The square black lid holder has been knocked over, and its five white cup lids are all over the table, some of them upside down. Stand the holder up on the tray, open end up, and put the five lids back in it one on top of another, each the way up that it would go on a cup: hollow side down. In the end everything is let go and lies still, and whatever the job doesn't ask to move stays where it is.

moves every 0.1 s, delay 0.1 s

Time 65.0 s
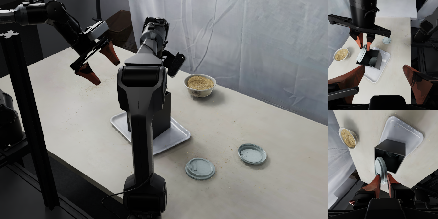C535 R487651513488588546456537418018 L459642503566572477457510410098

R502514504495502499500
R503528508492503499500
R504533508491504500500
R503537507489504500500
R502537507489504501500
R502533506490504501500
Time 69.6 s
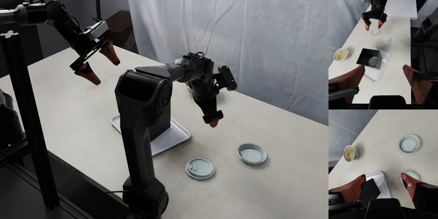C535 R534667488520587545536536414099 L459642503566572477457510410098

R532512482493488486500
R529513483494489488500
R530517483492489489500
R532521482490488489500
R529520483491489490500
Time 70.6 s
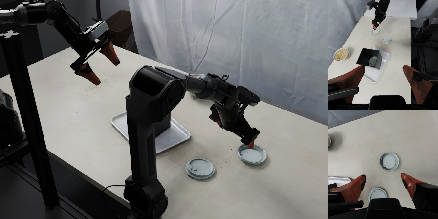C535 R555682475530589535567507426099 L459642503566572477457510410098

R514521498497496498500
R512518498498497498500
R510515499
R508512499
R507511500499500500500
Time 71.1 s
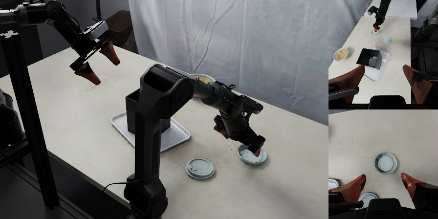C535 R559689475530589533570503429099 L459642503566572477457510410098

R507510499
R507510499
R508509500499499499500
R507506500
R506504500
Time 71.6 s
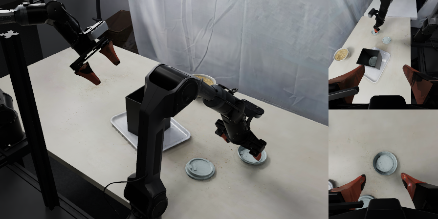C535 R560693475530590532571502430099 L459642503566572477457510410098

R505501500
R505501500
R505501500
R505501500
R504500500
R503499501
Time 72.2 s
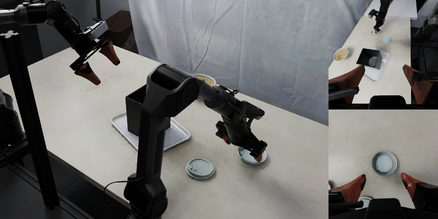C535 R561693474530590532571501430099 L459642503566572477457510410098

R502498501
R502498501
hold
hold
hold
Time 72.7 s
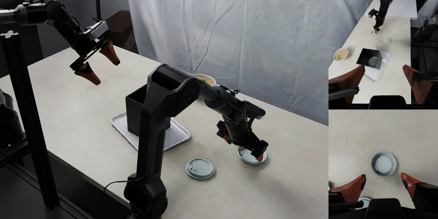C535 R561693474530590532571501430099 L459642503566572477457510410098

hold
R509509508
R519518515
R516515513
R512516509
R509519508
R508520508
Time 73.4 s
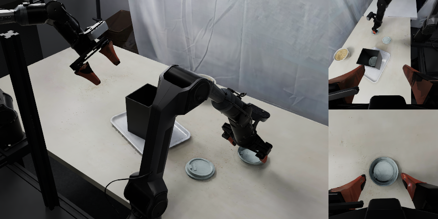C535 R567701479530590532571501430099 L459642503566572477457510410098

R507517506
R505511505
R504508504
R502504503
R501501502
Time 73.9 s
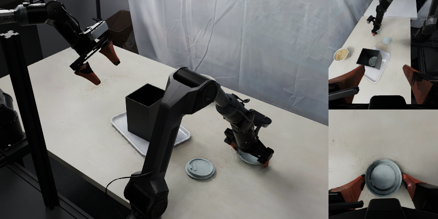C535 R569706481530590532571501430099 L459642503566572477457510410099

R500500501500500500495
R500500501500500500495
R499500501500500500494
R499500500500500500494
R499500500500500500494
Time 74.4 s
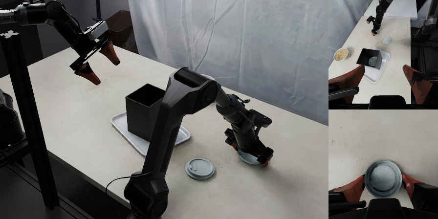C535 R569706481530590532571501430091 L459642503566572477457510410099

R499500500500500500494
R499500500500500500495
R499500500500500500495
R496485501500499500507 L499494498496497499495
R494470501501498500500 L499489496492495498495
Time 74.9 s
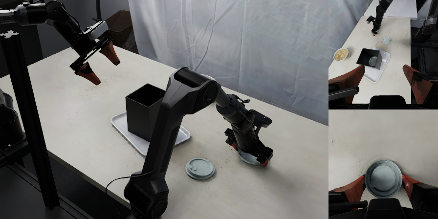C535 R569705481530590532571501430090 L459642503566572477458510410097

R492459501 L498485494488493496494
R482459503502494499500 L497483492487493495494
R473463504503490499500 L496483491487493495494
R465467504503487500500 L496485491487493496494
R469479502501490501500 L497489493490495497494
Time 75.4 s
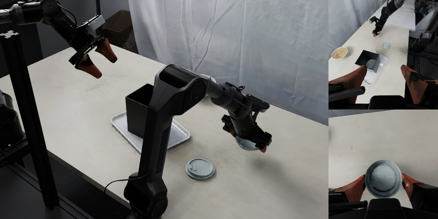C535 R564689483530587539576503435090 L458636502572564474468497405086

R468481501502490501500 L497489494489495497494
R466479501503489500500 L497488494488495497494
R461475502504486499500 L497486493487494496494
R468480502503489500500 L497489493490496497494
R468480502504489500500 L496488493490496497494
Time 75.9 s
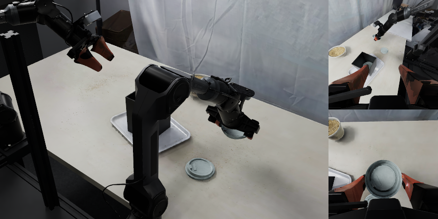C535 R551679485525584549586504449090 L458631500577556471475484404073

R465478501504488499500 L496487494488495497494
R461475502505485498500 L496485493486495496494
R469481501504488499500 L497488493489496497494
R468482501505488499500 L496488493489497497494
R465480501506487498500 L496486493488496497494
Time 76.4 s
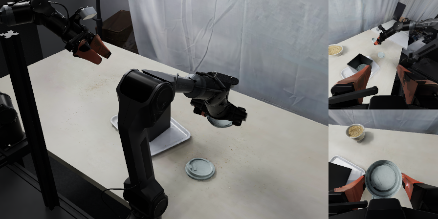C535 R541670486520579558592504461090 L458626498582549469480472406063

R461476502507486497500 L496484492486496496494
R459474502508484497500 L495483491484496496494
R459474502508484497500 L495482491484496496494
R461476501508485497500 L495483492485496496494
R461476501508485496500 L495482491484497496494
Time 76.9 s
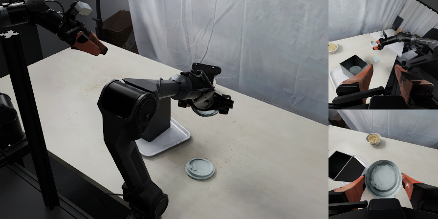C535 R528659487513570570598502480090 L457619496586537466485455412052

R460475501509484495500 L495481492483497495494
R463478501508485496500 L496483493484497496494
R462477501508485496500 L496482492484498496494
R461476501509484496500 L495481492483498496500
R464479500508485496500 L495483493485498496500
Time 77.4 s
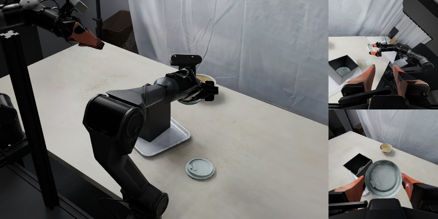C535 R515648488504559581600495498090 L456612493590525463485438423042

R463478500509485496500 L496489495490499497500
R461477499510484495500 L498495498495499498500
R465479499509485496500 L499498499
R464478499509485496500
R462476499510484495500
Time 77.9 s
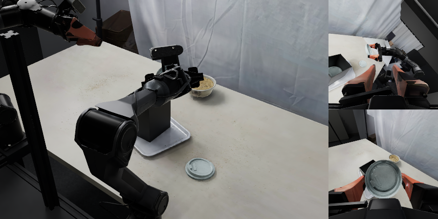C535 R502637489492546588598486517090 L455610492591520462485432429042

R465479498509486496500
R464477498510485496500
R462475498511484496500
R466477497510485496500
R465475497511485496500
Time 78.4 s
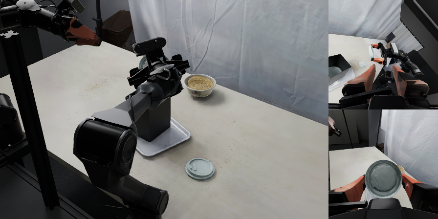C535 R491629489480536591593477529090 L455609492591519463485431429042

R465474497511485496500
R466473497511485496500
R475480497508489497500
R479482497507491498500
R480483496507492499500
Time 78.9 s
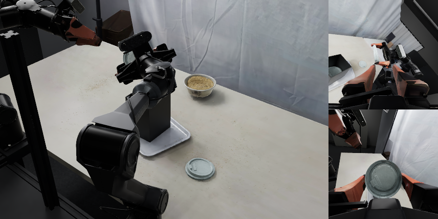C535 R482623489469527591587469539090 L455609492591519463485431429042

R480482496507492499500
R482483496507492498500
R484485496506493499500
R485487496505493499500
R485487496505493499500
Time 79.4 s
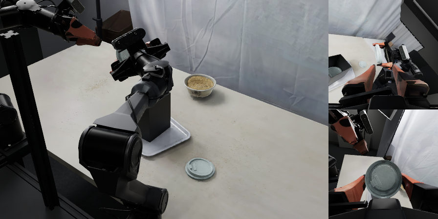C535 R478619489464522591584465542090 L455609492591519463485431429042

R485487496505493499500
R485488496504493500500
R488490496503495500500
R490492496502496500500
R492494496502497500500
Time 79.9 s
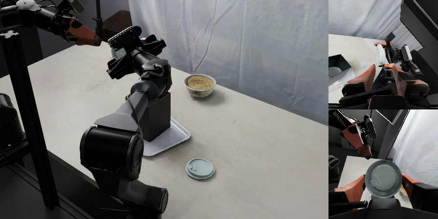C535 R475617489460520590581462544090 L455609492591519463485431429042

R494494497502497500500
R495494497502497500500
R495495497502497500500
R494495497502497500500
R496496498
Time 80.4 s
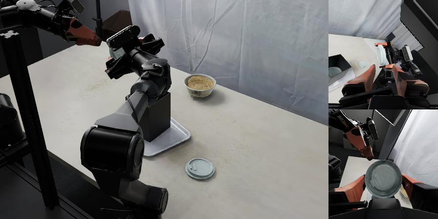C535 R473616488458519589580462546090 L455609492591519463485431429042

R498498499
hold
hold
hold
hold
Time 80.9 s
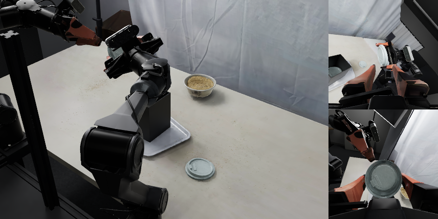C535 R473615488457518589580461546090 L455609492591519463485431429042

L508500495497498501500
L514499490494497501500
L517499490492496501500
L515500494493496501500
L515503496495497502500
L514505497497498502500
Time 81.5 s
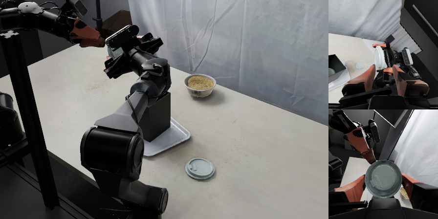C535 R473615488457518589580461546090 L460608488592516465487428432042

L513505498
L512503498
L511502498
L511501497
L511500498
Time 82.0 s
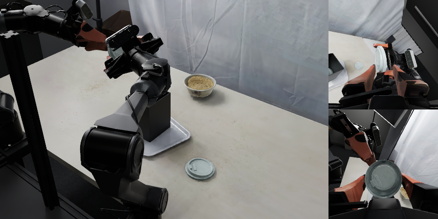C535 R473615488457518589580461546090 L464610487592517466489426434042

L508499499
L505499500
L504499500500500500495
L504499500500500500495
L503499500500501500494
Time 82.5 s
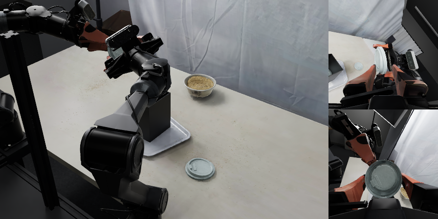C535 R473615488457518589580461546090 L465610487593517466489426434037

L503499500500501500494
L502500499500501500494
L501500499500500500494
L500500500500500500494
L500500499500500500494
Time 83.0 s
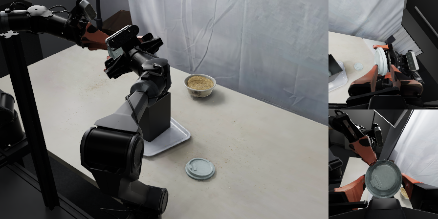C535 R473615488457518589580461546090 L466610487593516466489426434026

L500500499500500500494
L500500499500500500494
L499500499500501500494
L499500498500501500494
L500499499500500500494
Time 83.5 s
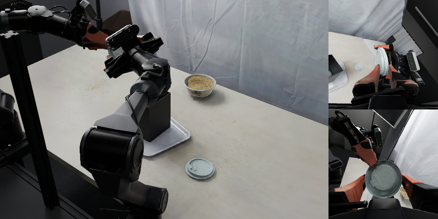C535 R473615488457517589580461546090 L466610487593517467489426433019

L500499499500500500495
L499499499500501500495
L499499499500501500507
hold
hold
hold
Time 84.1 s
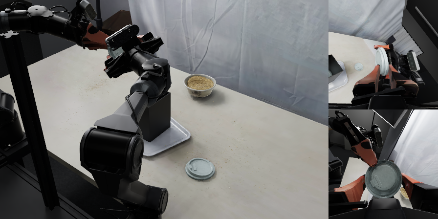C535 R473615488457517589580461546090 L466610487593517467489426433019

L500500499500500500515
L500500499500500500515
L500500500500500500508
L500502501
L500502502
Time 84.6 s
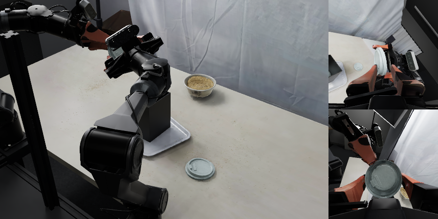C535 R473615488457518589580461546090 L466610486592516465488426433033

L501502502
L502501500500499501500
L504500497500498502500
L504500495
L504500498
L502500498
L502499499501500500495
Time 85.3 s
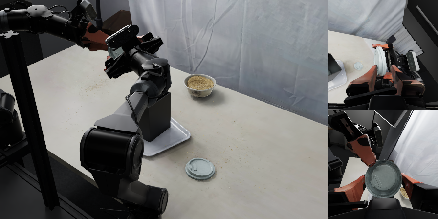C535 R473615488457518589580461546090 L466610486593518467490426434033

L502499499501500500495
L501499499501500500494
L501498498500500500494
L501498498500500500494
L500497497499501499494
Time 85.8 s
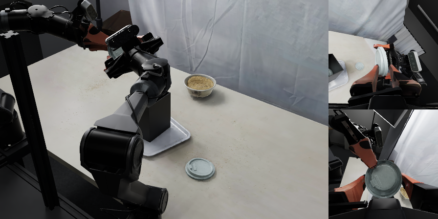C535 R473615488458518589580461546090 L467611486593519468492427432023

L500496497499501499494
L499496497500501499494
L499496497499501499494
L499496497499501499495
L499496497500501499495
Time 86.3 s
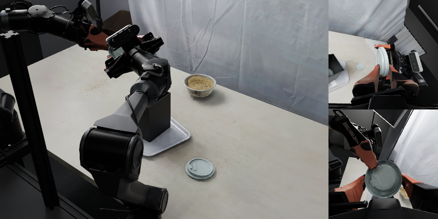C535 R473615488458517589580461546090 L467611487593519469492427432020

L499497497500501499507
L499497497
L499498498
hold
hold
R499500499499500500514
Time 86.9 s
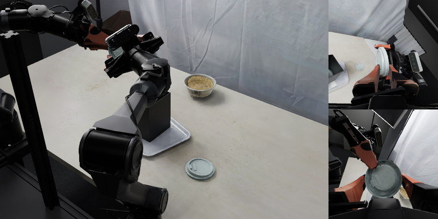C535 R473614488458517589580460545092 L467610486593518468491427432020

R499500499499500500510
R499500500500500500506 L500501502
L501508509501497502500
R501498500 L501509509502497502500
R501498500 L501509508502497502500
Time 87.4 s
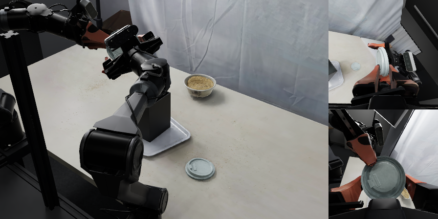C535 R473615488457518589579460546099 L467608483592517465488426434020

R507496487 L501507506
R512494473 L501505505
R513495467 L501502504
R513509473493504503500 L504507506508501501500
R515524482487508505500 L507513509516502502500
